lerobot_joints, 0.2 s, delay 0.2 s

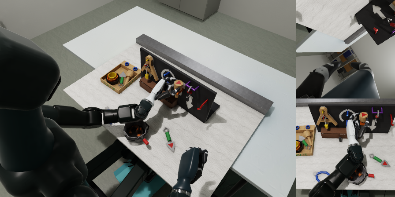R joints 13 -81 -6 -41 -79 4 6, 380 -352 255, 89 -8 -46, 34 78 52, 21, tips -6 72 199, 0 111 197, -12 80 139, -35 88 135, -57 99 133. L joints -55 -10 -29 41 -1 5 51, 636 -65 206, 62 -74 25, 76 64 0, 42, tips -17 75 181, -7 169 173, 5 111 123, 28 117 119, 51 127 115. Camera 28 -422 942, 47 43 -77, 67 -74 0
{"right_j1.pos": 12.6, "right_j2.pos": -81.0, "right_j3.pos": -5.7, "right_j4.pos": -40.9, "right_j5.pos": -79.1, "right_j6.pos": 4.4, "right_j7.pos": 6.4, "right_grip.pos": 22, "right_thumb_x.pos": -6.5, "right_thumb_y.pos": 71.6, "right_thumb_z.pos": 199.4, "right_index_x.pos": 0.0, "right_index_y.pos": 111.3, "right_index_z.pos": 196.6, "right_middle_x.pos": -12.1, "right_middle_y.pos": 80.2, "right_middle_z.pos": 138.6, "right_ring_x.pos": -34.9, "right_ring_y.pos": 88.4, "right_ring_z.pos": 134.7, "right_little_x.pos": -57.3, "right_little_y.pos": 99.3, "right_little_z.pos": 133.3, "left_j1.pos": -54.8, "left_j2.pos": -10.0, "left_j3.pos": -29.5, "left_j4.pos": 41.5, "left_j5.pos": -0.5, "left_j6.pos": 5.5, "left_j7.pos": 50.6, "left_grip.pos": 44, "left_thumb_x.pos": -16.6, "left_thumb_y.pos": 75.0, "left_thumb_z.pos": 181.2, "left_index_x.pos": -7.2, "left_index_y.pos": 169.2, "left_index_z.pos": 173.0, "left_middle_x.pos": 4.9, "left_middle_y.pos": 110.8, "left_middle_z.pos": 123.1, "left_ring_x.pos": 28.0, "left_ring_y.pos": 117.2, "left_ring_z.pos": 118.8, "left_little_x.pos": 51.2, "left_little_y.pos": 127.4, "left_little_z.pos": 115.0}

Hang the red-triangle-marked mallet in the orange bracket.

{"right_j1.pos": 12.1, "right_j2.pos": -81.2, "right_j3.pos": -5.7, "right_j4.pos": -40.9, "right_j5.pos": -78.7, "right_j6.pos": 4.4, "right_j7.pos": 6.6, "right_grip.pos": 27, "right_thumb_x.pos": -6.6, "right_thumb_y.pos": 72.2, "right_thumb_z.pos": 199.3, "right_index_x.pos": 0.0, "right_index_y.pos": 110.5, "right_index_z.pos": 196.3, "right_middle_x.pos": -12.1, "right_middle_y.pos": 80.2, "right_middle_z.pos": 138.6, "right_ring_x.pos": -34.9, "right_ring_y.pos": 88.4, "right_ring_z.pos": 134.7, "right_little_x.pos": -57.3, "right_little_y.pos": 99.3, "right_little_z.pos": 133.3, "left_j1.pos": -54.7, "left_j2.pos": -10.2, "left_j3.pos": -29.7, "left_j4.pos": 43.7, "left_j5.pos": -0.7, "left_j6.pos": 3.5, "left_j7.pos": 50.9, "left_grip.pos": 0, "left_thumb_x.pos": -16.6, "left_thumb_y.pos": 74.9, "left_thumb_z.pos": 181.2, "left_index_x.pos": -7.2, "left_index_y.pos": 169.0, "left_index_z.pos": 173.0, "left_middle_x.pos": 4.9, "left_middle_y.pos": 110.8, "left_middle_z.pos": 123.1, "left_ring_x.pos": 28.0, "left_ring_y.pos": 117.2, "left_ring_z.pos": 118.8, "left_little_x.pos": 51.2, "left_little_y.pos": 127.4, "left_little_z.pos": 115.0}
